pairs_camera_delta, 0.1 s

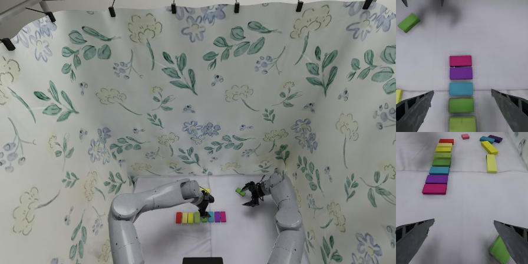R 268 395 1215, -69 49 54, 1 -74 68, 78. L 61 435 1137, 45 61 65, 0 73 -68, 78. Camera 1254, -3 -68 -73

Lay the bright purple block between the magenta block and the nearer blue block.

done
